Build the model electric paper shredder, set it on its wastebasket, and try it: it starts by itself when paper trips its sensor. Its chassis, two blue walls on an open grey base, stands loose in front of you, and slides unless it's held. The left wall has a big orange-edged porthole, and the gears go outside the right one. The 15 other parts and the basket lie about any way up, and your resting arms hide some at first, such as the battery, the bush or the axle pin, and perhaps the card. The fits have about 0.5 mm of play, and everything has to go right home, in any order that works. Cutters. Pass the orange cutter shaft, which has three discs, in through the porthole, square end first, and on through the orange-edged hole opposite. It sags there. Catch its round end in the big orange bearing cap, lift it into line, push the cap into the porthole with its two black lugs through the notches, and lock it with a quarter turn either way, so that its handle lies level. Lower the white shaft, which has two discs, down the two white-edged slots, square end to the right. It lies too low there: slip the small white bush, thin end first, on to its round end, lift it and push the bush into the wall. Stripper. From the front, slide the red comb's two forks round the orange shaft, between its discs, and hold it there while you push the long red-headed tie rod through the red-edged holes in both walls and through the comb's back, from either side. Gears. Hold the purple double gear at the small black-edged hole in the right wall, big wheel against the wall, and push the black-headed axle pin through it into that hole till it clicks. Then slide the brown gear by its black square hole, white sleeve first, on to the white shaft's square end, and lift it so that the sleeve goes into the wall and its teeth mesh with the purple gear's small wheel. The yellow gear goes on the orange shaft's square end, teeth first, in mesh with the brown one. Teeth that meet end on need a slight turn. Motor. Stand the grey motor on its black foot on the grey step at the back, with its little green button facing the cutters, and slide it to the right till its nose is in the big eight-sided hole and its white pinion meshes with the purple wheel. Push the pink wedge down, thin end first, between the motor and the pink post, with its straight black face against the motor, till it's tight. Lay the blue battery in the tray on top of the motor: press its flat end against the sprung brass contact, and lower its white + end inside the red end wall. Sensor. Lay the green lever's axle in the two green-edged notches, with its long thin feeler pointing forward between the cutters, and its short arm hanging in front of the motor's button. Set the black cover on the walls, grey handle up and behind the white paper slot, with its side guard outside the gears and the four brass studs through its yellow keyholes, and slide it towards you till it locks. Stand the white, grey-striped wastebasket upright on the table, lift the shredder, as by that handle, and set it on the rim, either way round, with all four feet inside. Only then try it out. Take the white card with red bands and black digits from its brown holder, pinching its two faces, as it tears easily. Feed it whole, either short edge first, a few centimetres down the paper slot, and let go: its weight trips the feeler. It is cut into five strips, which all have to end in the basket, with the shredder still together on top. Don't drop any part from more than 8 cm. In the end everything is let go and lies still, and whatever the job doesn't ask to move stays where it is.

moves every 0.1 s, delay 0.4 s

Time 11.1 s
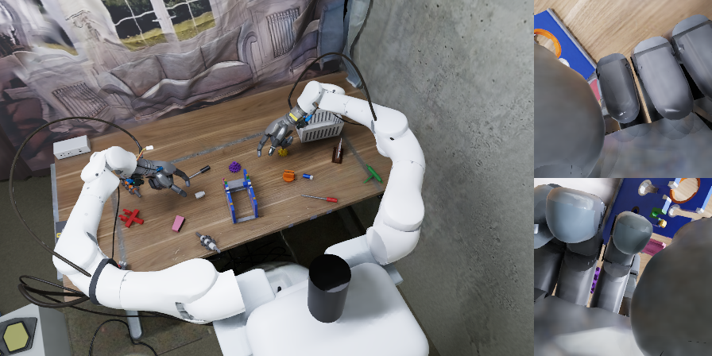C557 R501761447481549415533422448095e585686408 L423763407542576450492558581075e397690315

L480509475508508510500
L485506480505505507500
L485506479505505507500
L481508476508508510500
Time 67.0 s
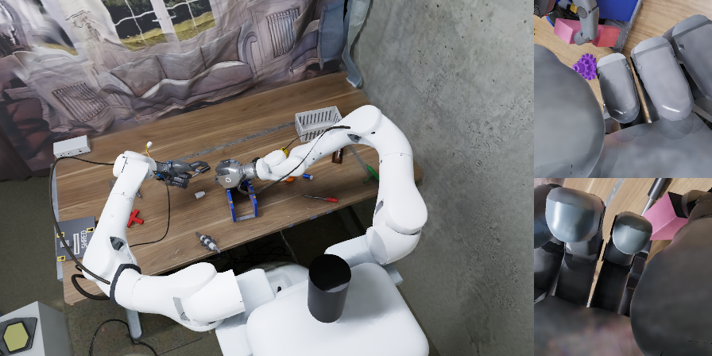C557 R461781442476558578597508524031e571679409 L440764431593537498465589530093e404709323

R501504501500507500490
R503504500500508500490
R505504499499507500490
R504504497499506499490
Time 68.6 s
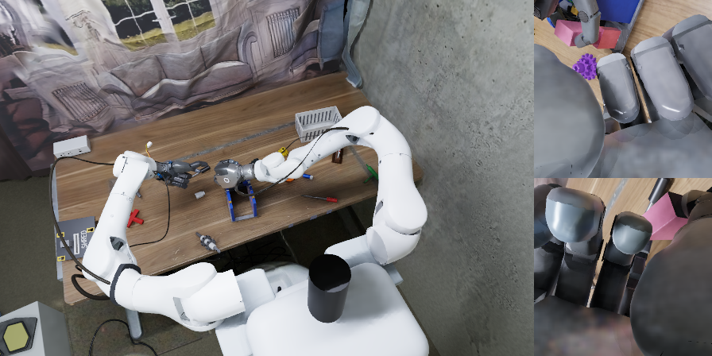C557 R460781442480557580598509519031e570680409 L440764431593537498465589530093e404709323

R503503499
R503503499
R502504499499500498490
R502504499
R502504499
R502504498
R502504498
R502504499
R502504499
R502504498
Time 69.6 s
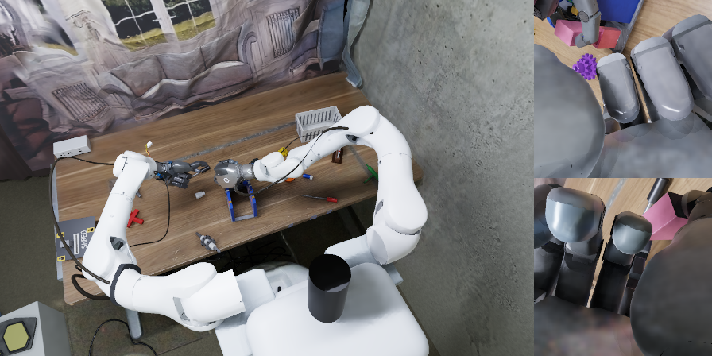C557 R460781442480557580598508519031e569680409 L440764431593537498465589530093e404709323

R503504498
R503504499
R502504499
R502504499499500499514
R502503499500500500512
R502503499500500500512
R503505499
R504505499
R504505499
R504502499
R504499499
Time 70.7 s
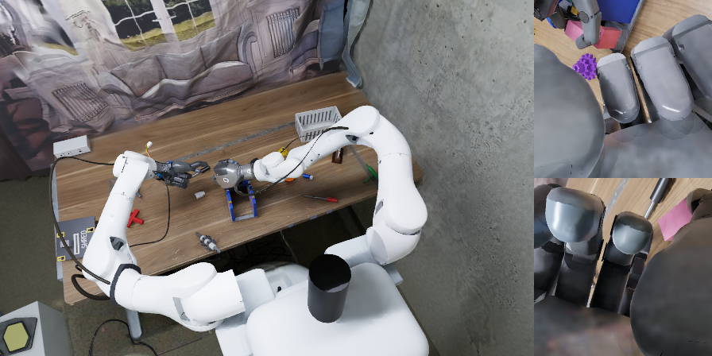C557 R459780442479557580598508519037e569680409 L440764431593537498465589530093e404709323

R503495500
R501490501
R499490502
R497492503
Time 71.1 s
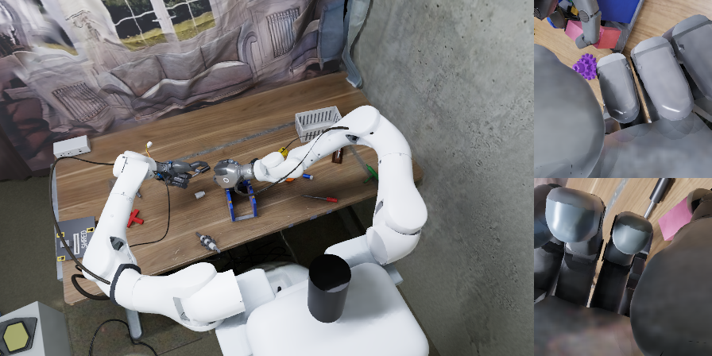C557 R460781441480557579598508519037e570679409 L440764431593537498465589530093e404709323

R497495503
R497495502
R497495502
R497495502
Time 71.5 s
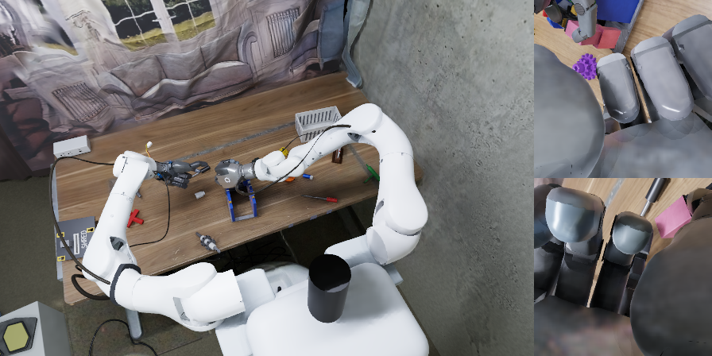C557 R461779441481558579598507519037e570678409 L440764431593537498465589530093e404709323

R498495502
R499496502
R499498501
hold
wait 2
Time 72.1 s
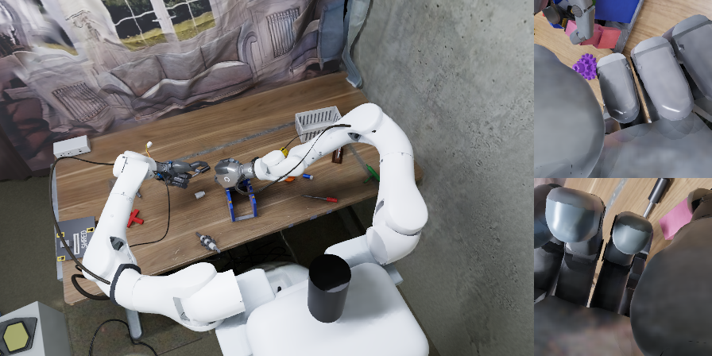C557 R461778441481558579598507519037e570677409 L440764431593537498465589530093e404709323

hold
R499500499495506498461
R498500498490512497461
R495497496488512497490
R494496497487511498500
R496497499486510498500
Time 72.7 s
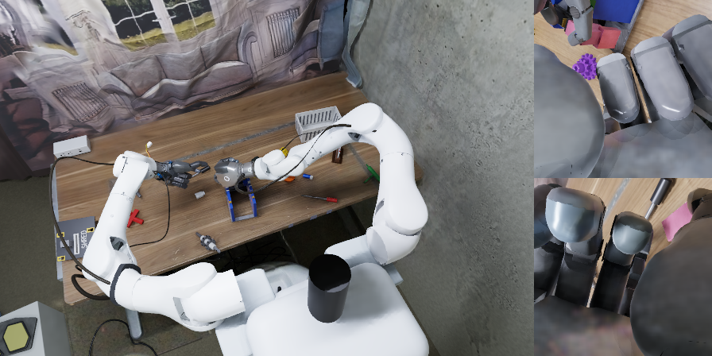C557 R462779442485560578599507514010e570677409 L440764431593537498465589530093e404709323

R496497500485510498500
R497497500485509499500
R496497500484508500500
R497498500483507500500
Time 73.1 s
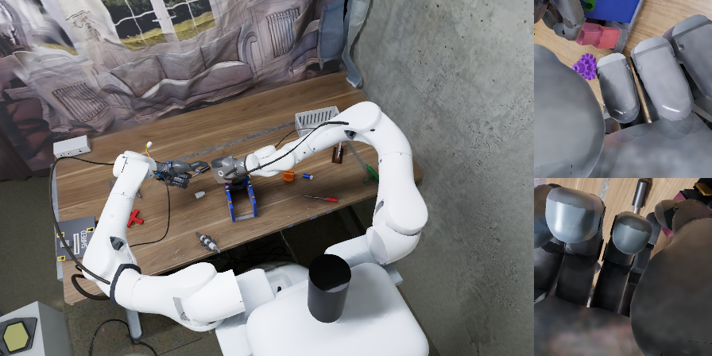C557 R461779440500575567600504496000e568676409 L440764431593537498465589530093e404709323

R498497502483506500500
R497498502483505501500
R498499503483505502500
R499500502482504503500
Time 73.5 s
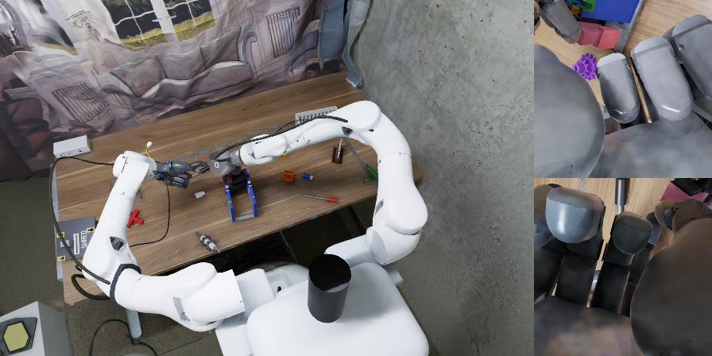C557 R460778440508588547599499483000e566676409 L440764431593537498465589530093e404709323

R499500502482503503500
R499504503489502502500
R500507503495502501500
R500509499497501501500
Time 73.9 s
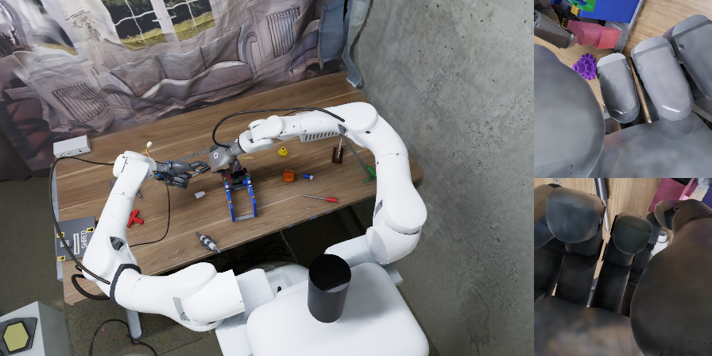C557 R459778439509597522597496478000e564679409 L440764431593537498465589530093e404709323

R500507498
R500504499
hold
hold
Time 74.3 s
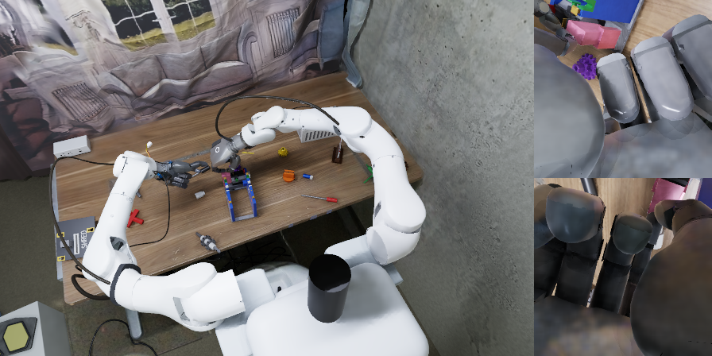C557 R459780440507599512597496475000e561683408 L440764431593537498465589530093e404709323

hold
R499500498
hold
hold
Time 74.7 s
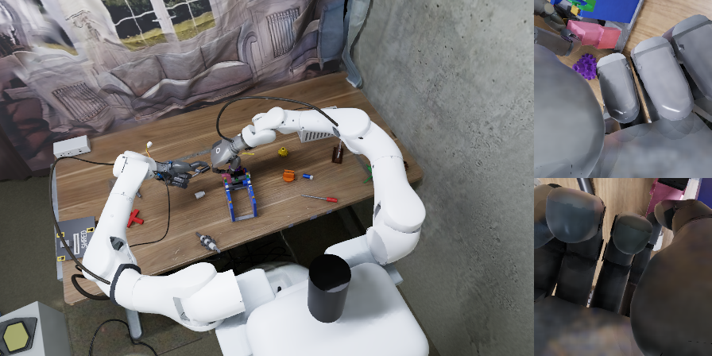C557 R459780440507599511597496476000e561684408 L440764431593537498465589530093e404709323

R500501500
R500503500499499500500
R500503500
R500504501
R500503501
R499503500
R500503500
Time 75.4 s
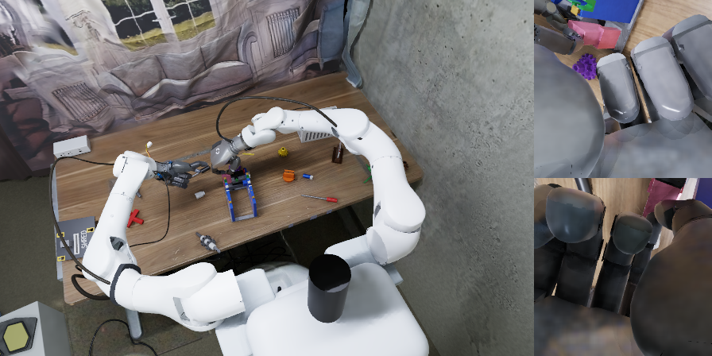C557 R459781440507599510597496477000e560684408 L440764431593537498465589530093e404709323

R500504500
R501504500
R501504500
R501504500
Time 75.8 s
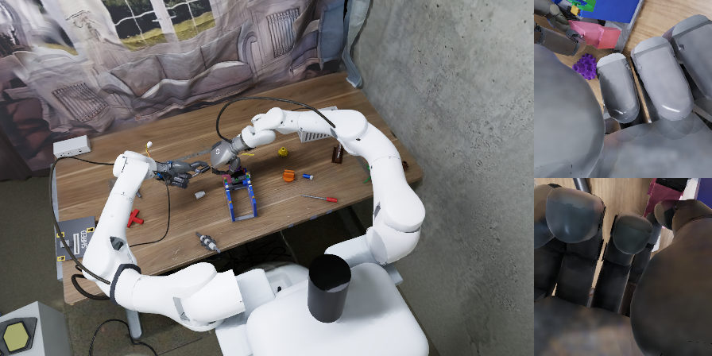C557 R459782440506599510597496477000e559685408 L440764431593537498465589530093e404709323

R501505500
R501505500
R501505500
R501504499
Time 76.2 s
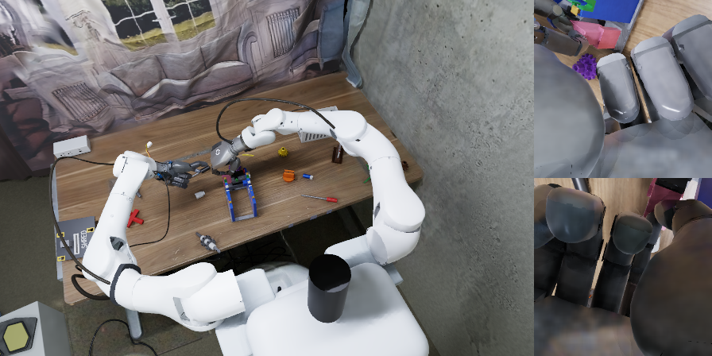C557 R459783440506599510597496477000e559686408 L440764431593537498465589530093e404709323

R501503499
R501503499
R501502499
R501502499
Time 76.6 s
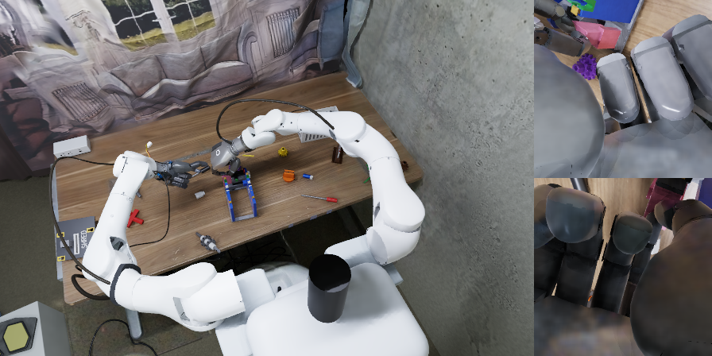C557 R459784440506599510597496477000e559687408 L440764431593537498465589530093e404709323

R501502499
R501502500
hold
R501495499
R501488499
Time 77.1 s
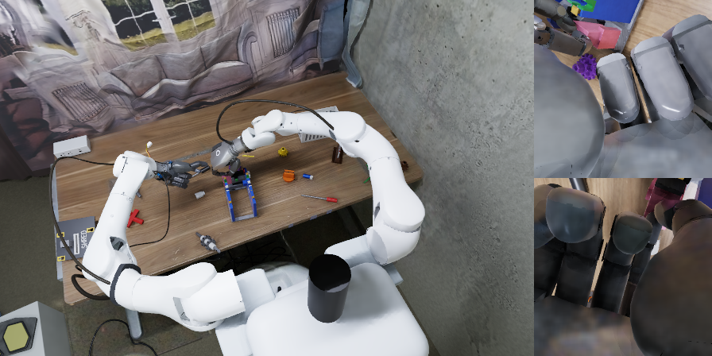C557 R459784440506599510597496476000e559686408 L440764431593537498465589530093e404709323

R500482500
R499478503
R499485503
R499492502
R500497501
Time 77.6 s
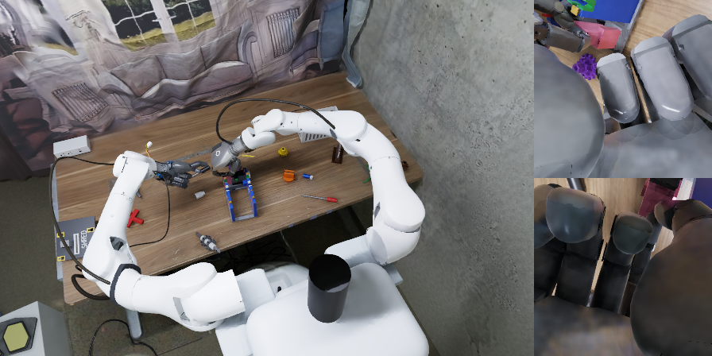C557 R459782439507599510597495477000e560685408 L440764431593537498465589530093e404709323

R500498501
R500498502
R500498502
R500498502
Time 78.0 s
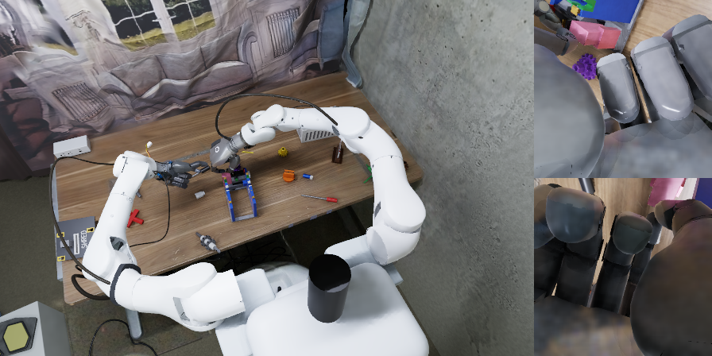C557 R459778440507599510597496477000e561683408 L440764431593537498465589530093e404709323

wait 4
R500503500
R500506500
R500506499
R499507498
R499508499
R500507498
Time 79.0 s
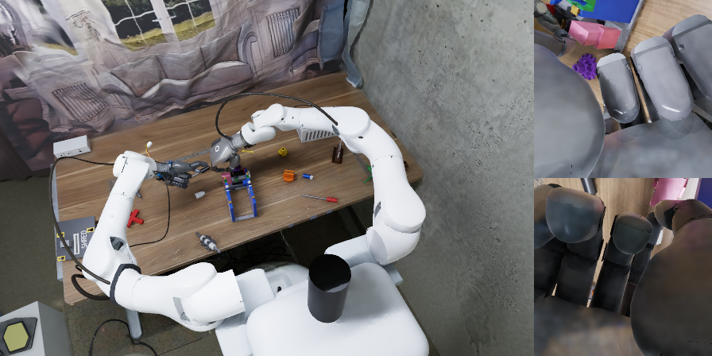C557 R459778441507599510597496476000e560683408 L440764431593537498465589530093e404709323

R500507498
R500508499
R500507499
R500508499
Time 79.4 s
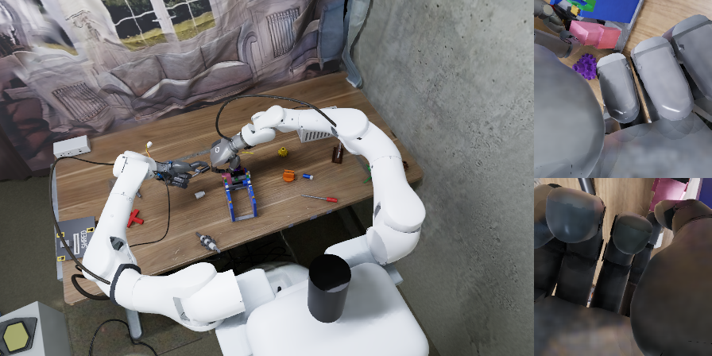C557 R459780440507599510597496476000e560684408 L440764431593537498465589530093e404709323

R499508499
R500507498
R500508498
R499508499
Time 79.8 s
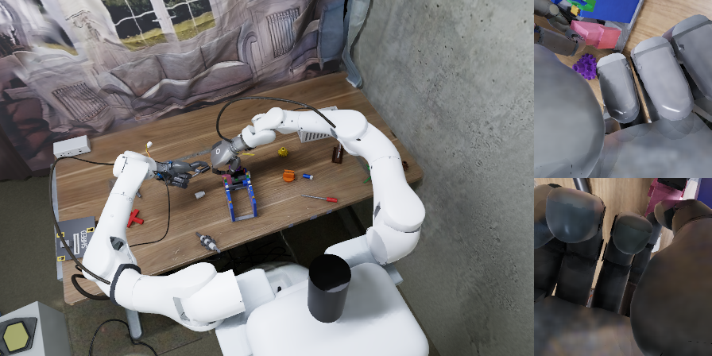C557 R459782440506599510597496476000e559686408 L440764431593537498465589530093e404709323

R500508499
R500507498
R501506498
R502506498
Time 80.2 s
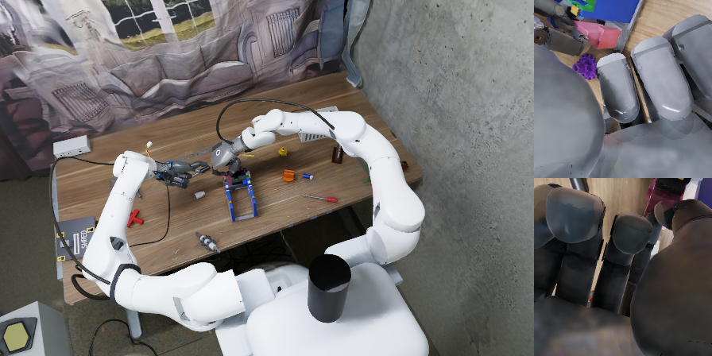C557 R459784440506599510597496476000e559687408 L440764431593537498465589530093e404709323

R502506498
R502506498
R502506498
R502506498
R502506498
R502497498 L500500500500500500460
R502488498 L500500500500500500460
R505475497 L499508507503502504468
R509466498 L497517513507503509488
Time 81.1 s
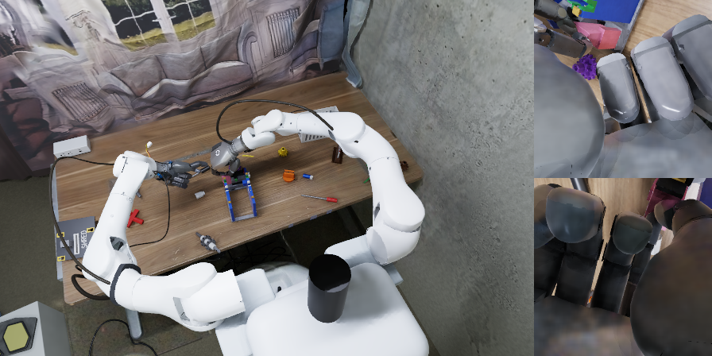C557 R458784440506599510597497476000e559686408 L440764431593537498465589530093e404709323

R516465499 L499520514509504511495
R520468497 L502519510508505510500
R517477496 L504514506506504508500
R508489497 L503514507507504509500
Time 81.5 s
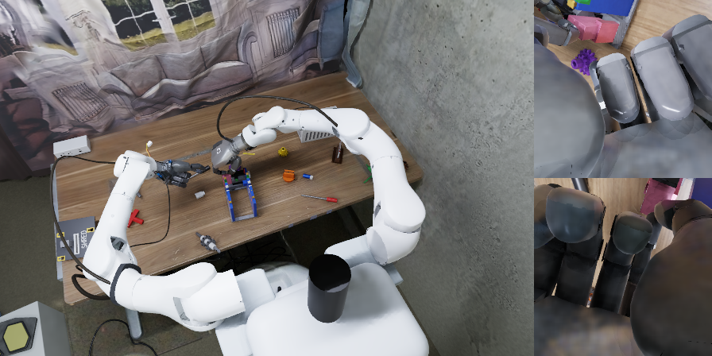C557 R461777440507599510597495476000e563682408 L438767434590543498460585535038e405709323

R502498498 L502516509510505512500
L502518509511505513500
L503519507510505513500
L502519506510505513500
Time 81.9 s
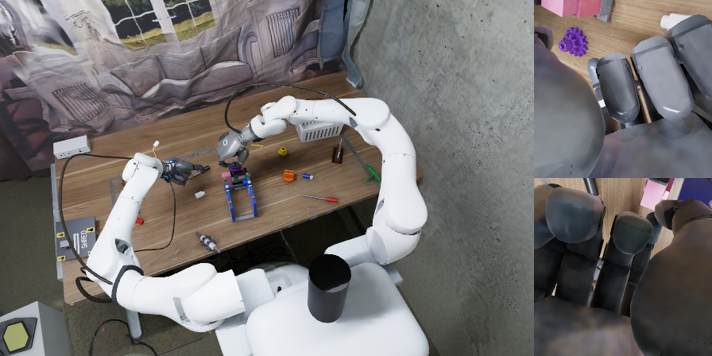C557 R467767439506599510597496477000e571675409 L437772438583556500450573546038e405712322

L502518507510505512500
L502518506510505512500
L502518506510505513500
L503519506510505513500
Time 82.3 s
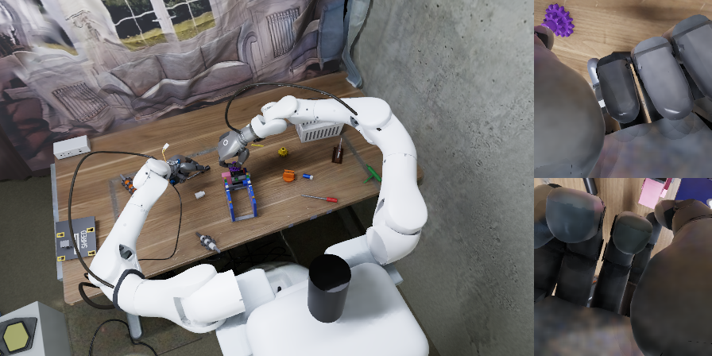C557 R467768439506599510597496477000e572675409 L436778443570571505441554560038e406716320

L503519507510505513500
L504520508509505512500
L503521508509505512500
L501522509510505512500
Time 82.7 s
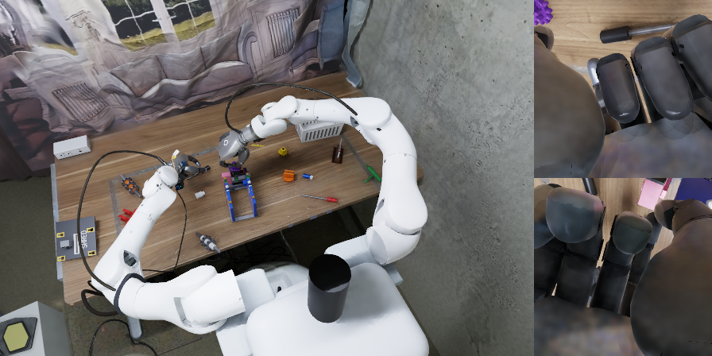C557 R468768439507599510597496477000e572675409 L434783448556582514437531571038e407719318

L501522508509504511500
L502518504505503507500
L503514504503502505500
L501511506503502505500
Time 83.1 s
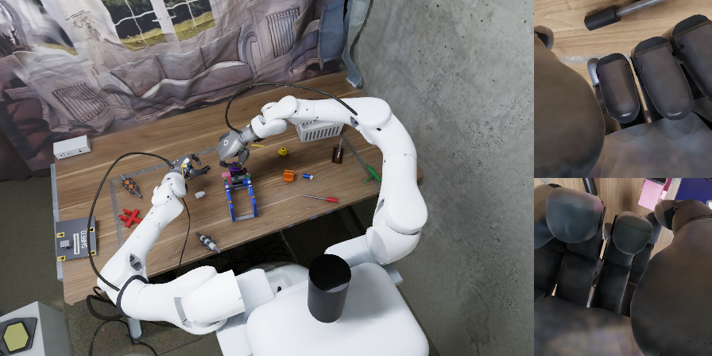C557 R468768439507599510597496477000e572675409 L434788452541588524438507578038e410723318

L502510505503502504500
L502509505503501503500
L501508505502501503500
L501509504502501503500
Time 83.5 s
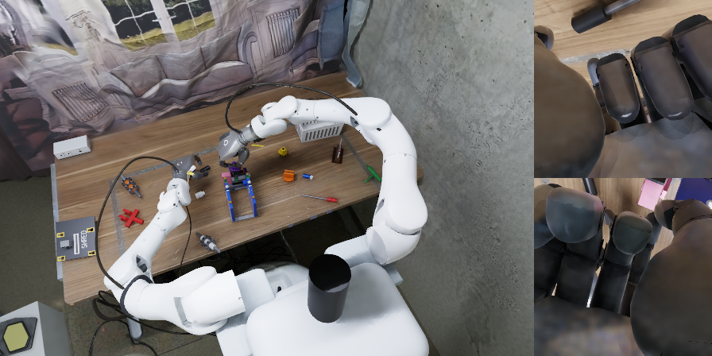C557 R468768439507599510597496477000e572675409 L434794455533590529441495581038e412725319

L501508504502501503500
L501505503
L502503501
hold
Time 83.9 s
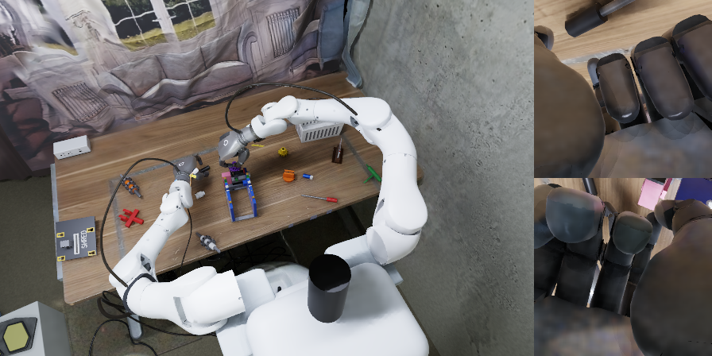C557 R468768439507599510597496477000e572675409 L433797457529590532442490581038e414727320

hold
hold
hold
hold
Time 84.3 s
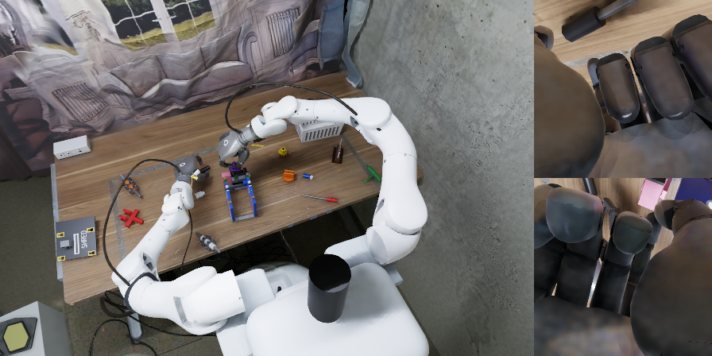C557 R468768439507599510597496477000e572675409 L434798457528590533443488581038e415728322

hold
L494508504501500500500
L489514507
L490513505
L494511505501499500500
L497510506
L498512504
L499510504
L500507504
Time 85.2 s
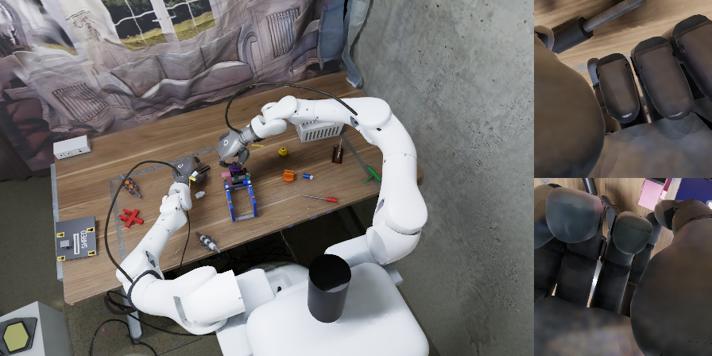C557 R468768439507599510597496477000e572675409 L430802460528590535443486581038e417729324

L501507503
L502507503
L503507503
L502505502
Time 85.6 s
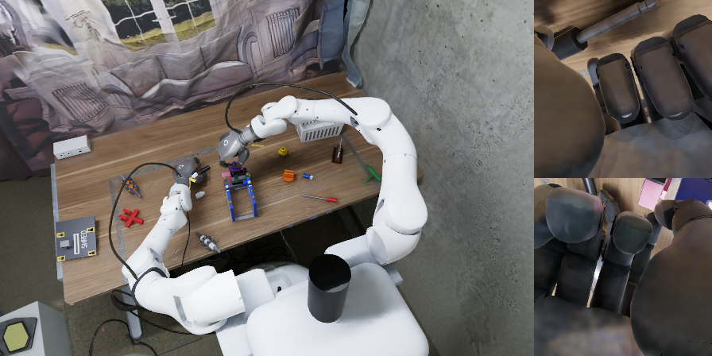C557 R468768439507599510597496477000e572675409 L430806461528590535443486581038e420730327

L502504500
L502504499
L501504498
L501504498
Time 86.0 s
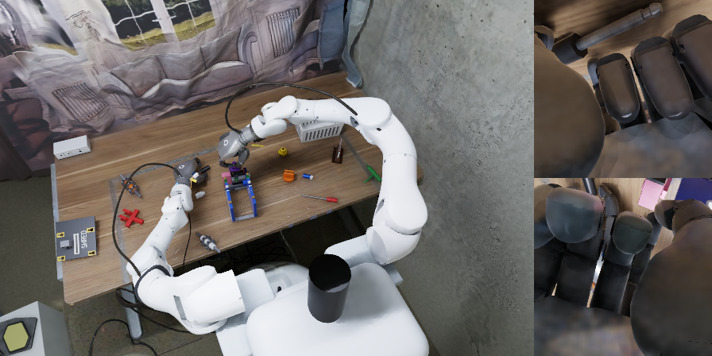C557 R468768439507599510597496477000e572675409 L430807463528589535442486581038e422731328

L501504498
L501504498
L501503498
L501503498
L501506498
L502508498
L502507498
L500500500500500500500
L500500500
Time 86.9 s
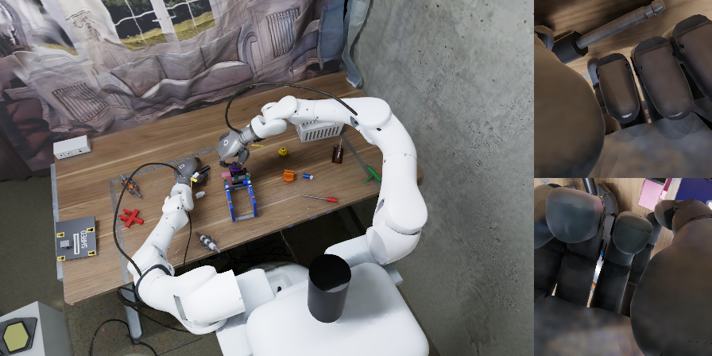C557 R468768439507599510597496477000e572675409 L430807463528589536443486581038e422731329

L499496499
L499496499
L499496500
L499498500
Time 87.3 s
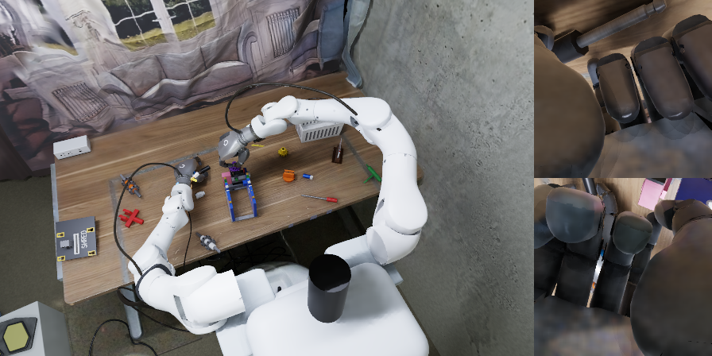C557 R468768439507599510597496477000e572675409 L430807463528589536443485581038e422731329

L499498500
L499498500
L499498501
L499498501
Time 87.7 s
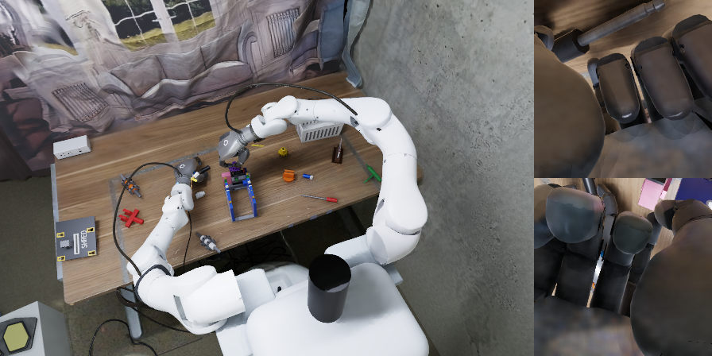C557 R468768439507599510597496477000e572675409 L431807463528589536443485581038e422731329

L499498501
L499499501500500500462
L499499500500500500462
L499499500500500500489
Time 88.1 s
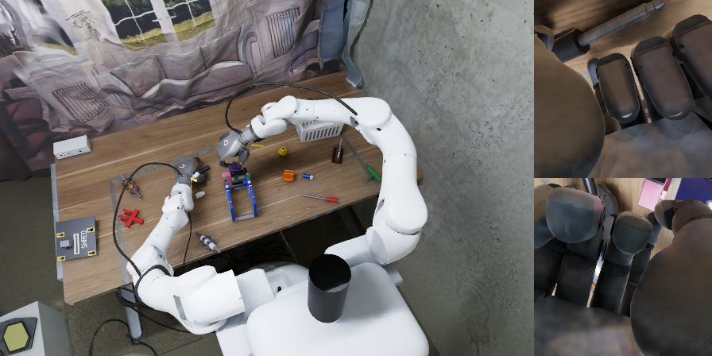C557 R468768439507599510597496477000e572675409 L430807463528589536443485581038e422731329

L500499500500500500489
L500499501500500500489
hold
hold
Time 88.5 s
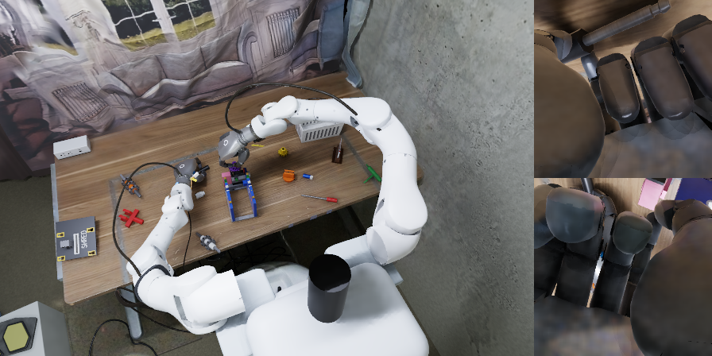C557 R468768439507599510597496477000e572675409 L430807463528589536443486581014e421730328

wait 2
R500500500500500500538 L501488500
R500500500500500500538 L501476500
R494498490501501501524 L500467494497501495490
R488496480503503501500 L499466487493502490490
R484495468505505503500 L496471482492502489490
R482494463506506506500 L496477480492502489490
R487496467505505505500 L497486482494502492490
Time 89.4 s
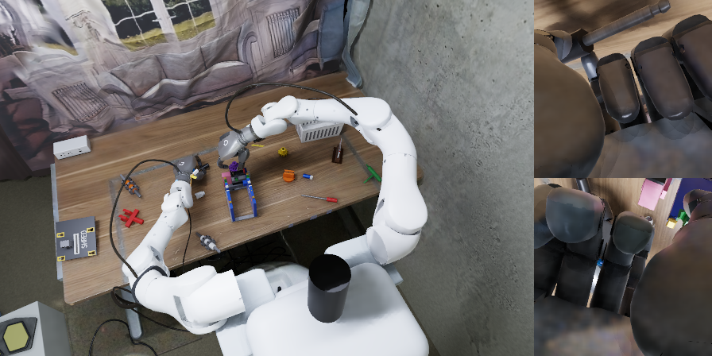C557 R467768438506599511597497475035e573675409 L432800462531589533443490581014e417728326

R487497467504507507500 L498487480493502491490
R486497469504510511500 L500486474490502487490
R486498465501511513500 L499485469489503486490
R488501465499511513500 L497486468489502487490
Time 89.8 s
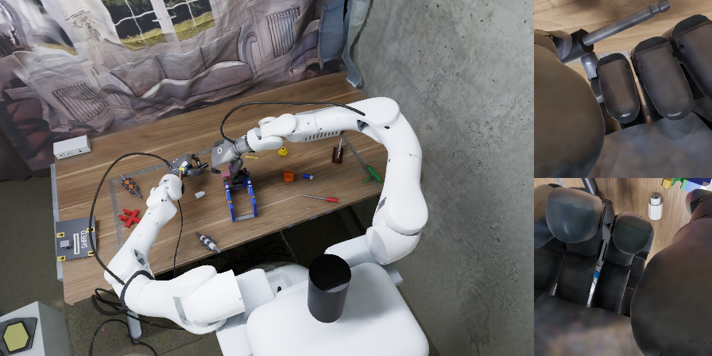C557 R460765427501598518594505467035e577674409 L432791455546586522445508583014e410722320

R488500469498512513500 L497488467489502487490
R488500470497512513500 L499489466489503486490
R487500470495511513500e491541496 L498489465489503486490
R487500471494511512500e489543494 L497490464489502487490
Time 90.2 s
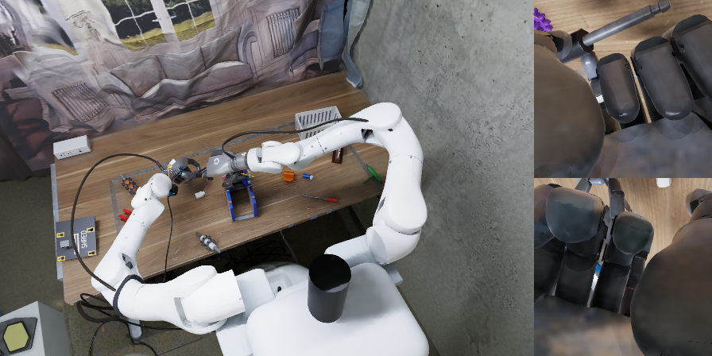C557 R454763418488596524585523453035e579680409 L433786443563577507452532582014e406718316

R492501480495507507500 L495495477493500493490
R490500478495506507500 L497496477494501493490
R487496478495510509500 L503492469491502488490
R489499476495507507500 L499495474493501491490
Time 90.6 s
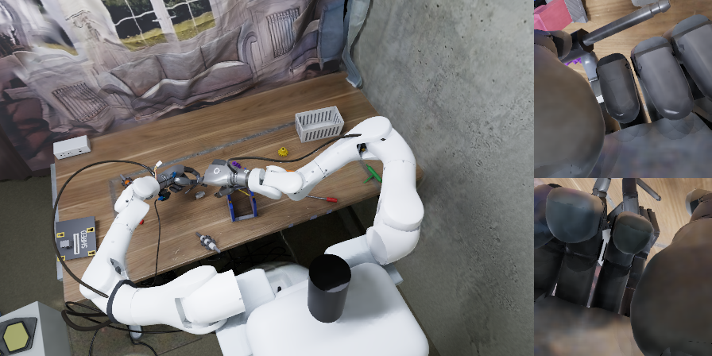C557 R450762409475594524570535438035e576693408 L435781430578562493465553577014e403714311

R495501485497502503500 L496496475493501493490
R499501498 L500493470492502491490
L499494471492501492490
L499495475494501494490
